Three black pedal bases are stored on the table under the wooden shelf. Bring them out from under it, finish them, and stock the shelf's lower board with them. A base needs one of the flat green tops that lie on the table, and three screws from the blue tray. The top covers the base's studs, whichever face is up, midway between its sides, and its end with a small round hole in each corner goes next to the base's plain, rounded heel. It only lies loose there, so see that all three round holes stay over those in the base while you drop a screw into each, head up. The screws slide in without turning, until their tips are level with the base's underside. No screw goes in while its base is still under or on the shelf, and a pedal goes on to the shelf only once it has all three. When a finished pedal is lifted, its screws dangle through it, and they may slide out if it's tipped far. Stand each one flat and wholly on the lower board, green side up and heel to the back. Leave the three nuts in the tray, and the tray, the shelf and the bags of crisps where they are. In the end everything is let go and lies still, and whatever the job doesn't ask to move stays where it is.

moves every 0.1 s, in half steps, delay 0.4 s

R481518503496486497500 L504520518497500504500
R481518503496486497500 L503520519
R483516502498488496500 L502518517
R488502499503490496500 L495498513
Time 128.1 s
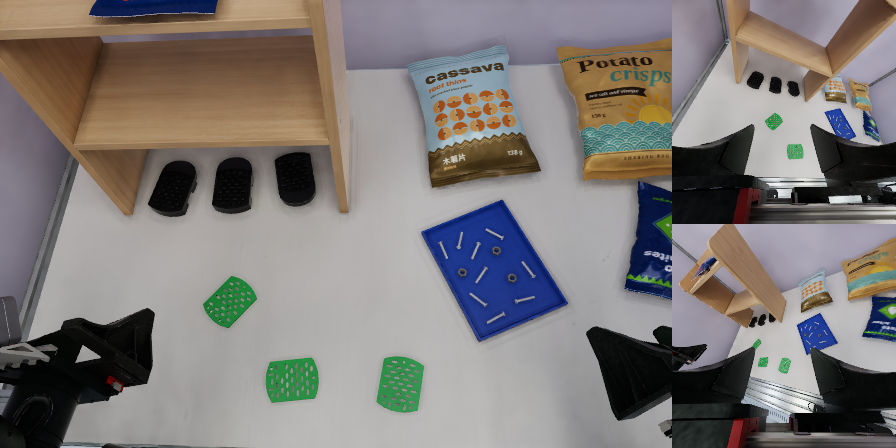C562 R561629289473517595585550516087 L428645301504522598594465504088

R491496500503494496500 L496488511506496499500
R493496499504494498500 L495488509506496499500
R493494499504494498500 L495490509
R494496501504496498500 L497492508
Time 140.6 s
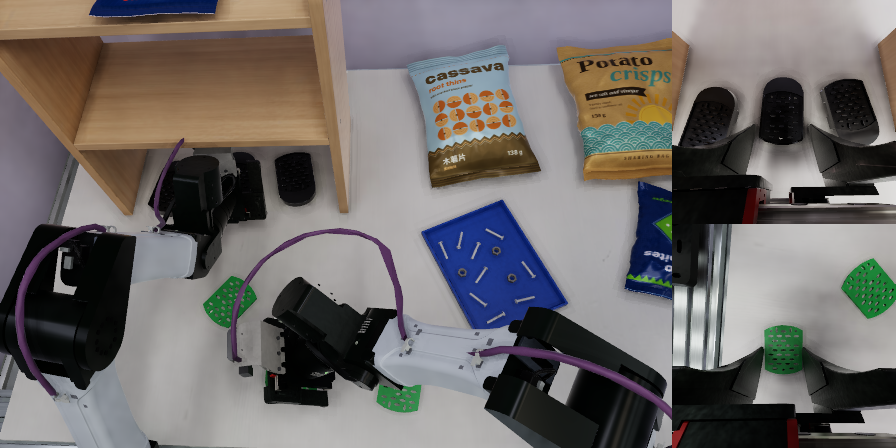C562 R468710299430571494491500600060 L440710380501549587600501498083

R500430500507500514490
R504448498505500511490
R509474496
R511486495
R511488495
R511488495
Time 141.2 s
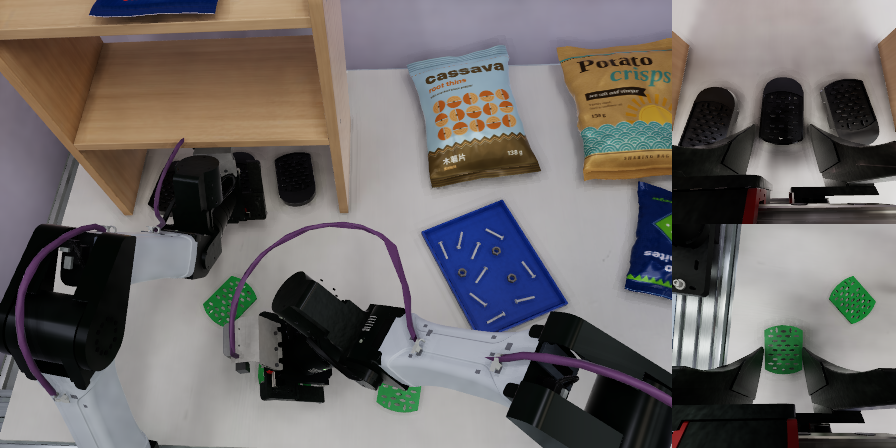C562 R466703300427568496491497600060 L440710380501549587600501498083

R509486496
R504486500
R501488502
hold
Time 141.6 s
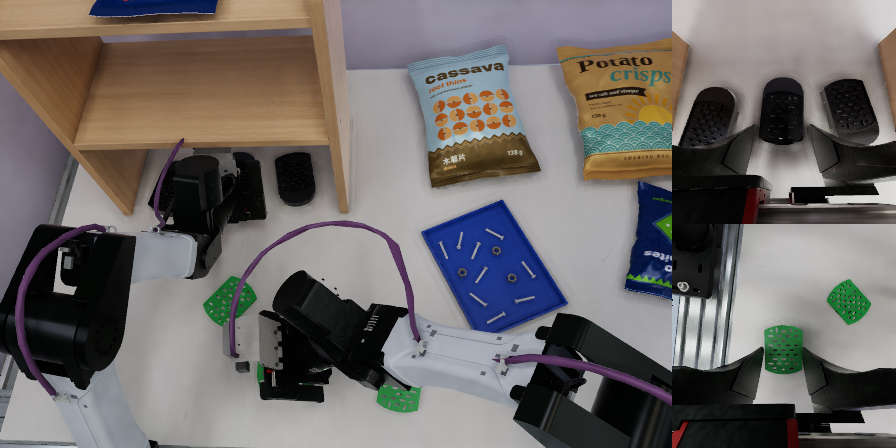C562 R467703300426568496491496600060 L440710380501549587600501498083

R503504501
R503504501
R501504502
hold
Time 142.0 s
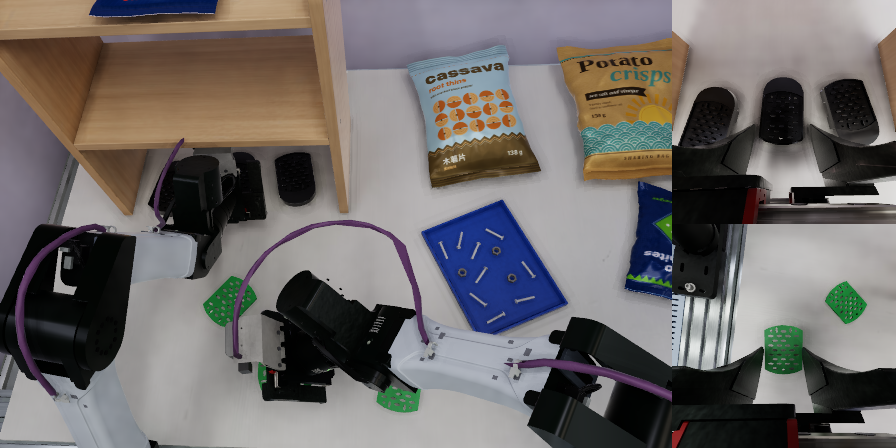C562 R467700299425566496491495599060 L440710380501549587600501498083

hold
R523498515500508500490 L500500500500500500460
R550494529498514501490 L500500500500500500460
R571494541497522499490 L500500500500500500460
R580486554499526503490 L500500500500500500460
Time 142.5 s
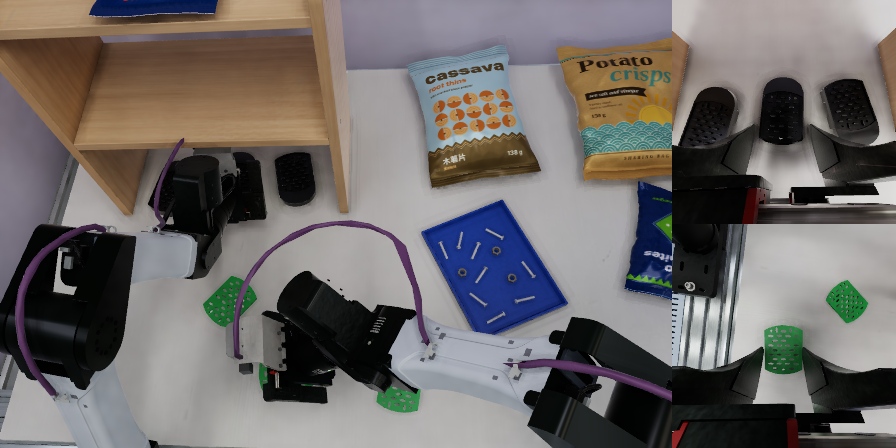C562 R468701299426567496491496599060 L440710380501549587600501498083

R573484553500526504490 L500500500500500500460
R573492549501524502490 L500500500500500500460
R572496547500524500490
R572498547500524500490
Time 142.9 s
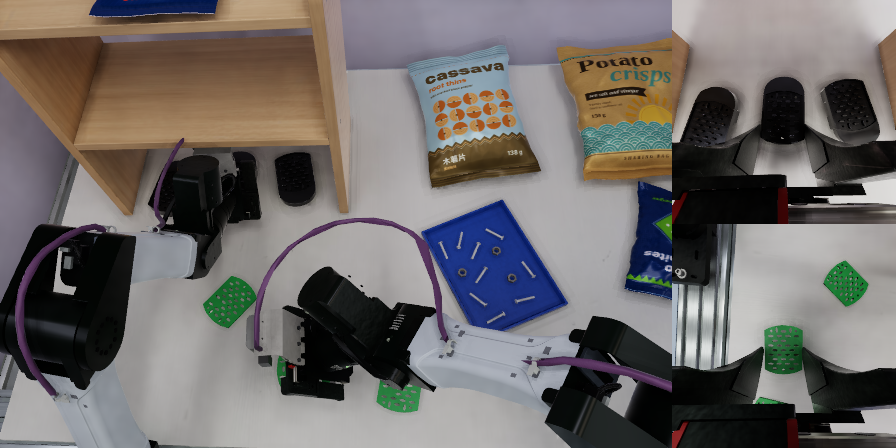C562 R476701302426568500497497600060 L440710380501549587600501498066

R575498548498526501490
R577500549499526503490
R575500548499524503490
R576500545499524503490 L500494482
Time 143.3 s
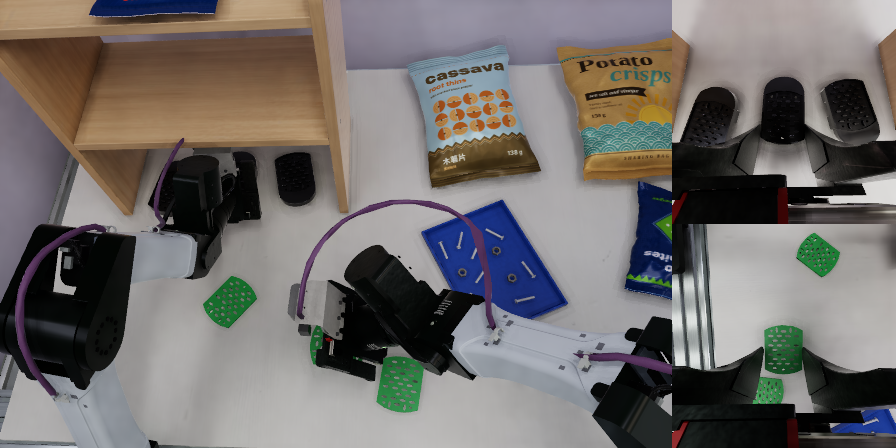C562 R488700309427567509511498599060 L440710380501549587600501498066

R573498544499522503490 L499488467
R571498541499520503490 L499484453
R569498542499520503490 L499484425
R569500540498518501490 L500484409
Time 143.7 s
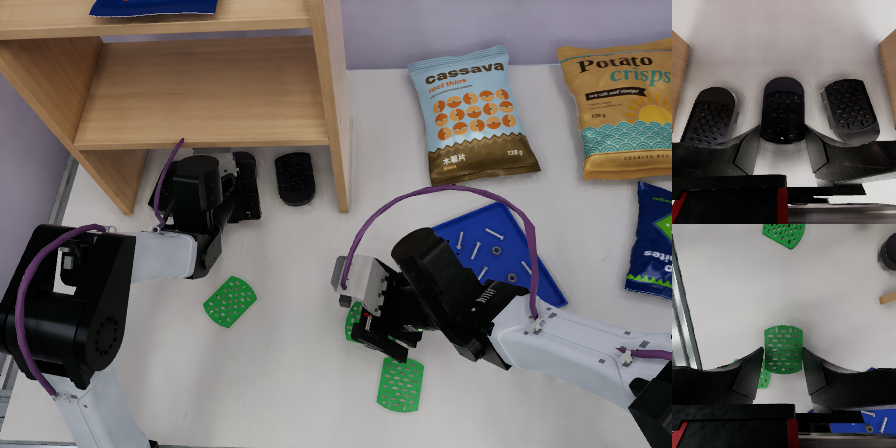C562 R501700317429567520525498597060 L440710380501549587600501498066

R569502537498518501490 L500484400
R552502524498512501490 L504484427
R550504520497510499490 L504474431508498498490
R550504520497510499490 L501466430509498500490
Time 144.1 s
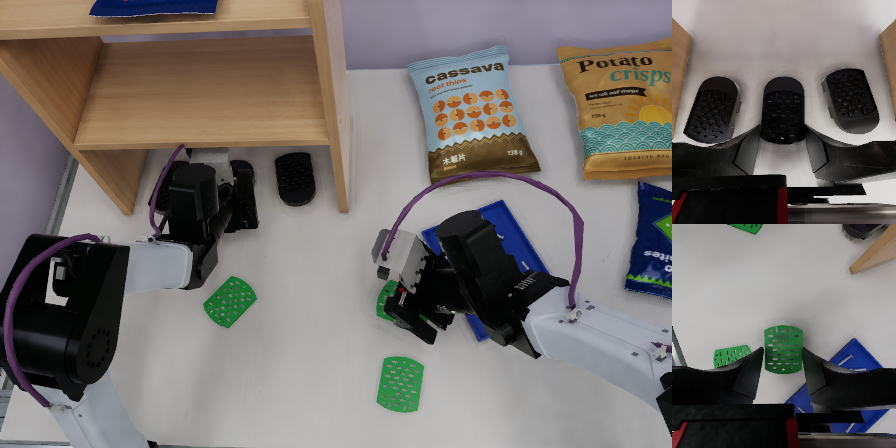C562 R513700324431567529539499592060 L438710373501551586600501498066

R559504525497512499490 L500460413509496500490
R549506518497510499490 L500460433509498500490
R542506513496506497490 L520472437506490499490
R535506507496504497490 L537490435501480502490
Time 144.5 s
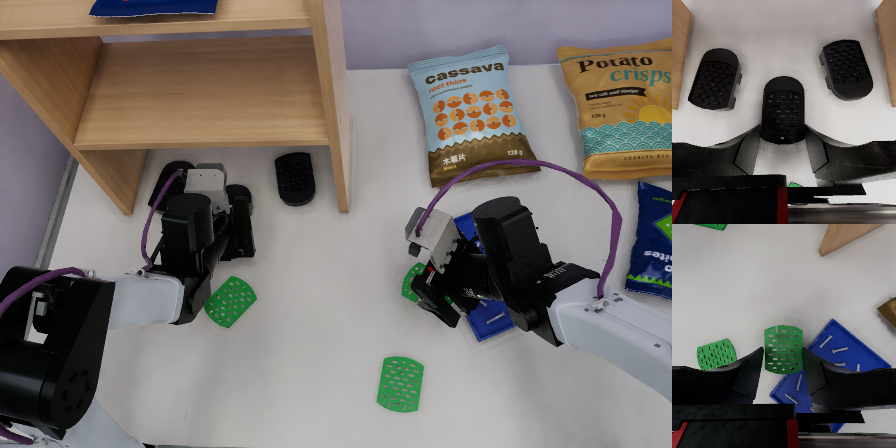C562 R522700330434566536549500587060 L438710361502552585600501497066

R535506507496504497490 L551502422496476502490
R527506505 L555504431496468502490
R516504501 L547504446497456504490
R502504495 L548508457497450504490
